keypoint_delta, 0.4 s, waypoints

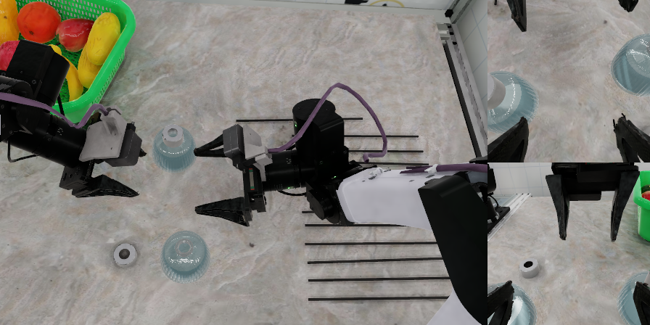R -6 598 272, -98 21 -7, -7 3 100, 91. L -113 607 285, 75 67 -4, -9 4 -100, 63. Camera 708, 8 89 45, 100 -9 0

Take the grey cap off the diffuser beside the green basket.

R500527580491499515509499524 L518466569465519475483527482
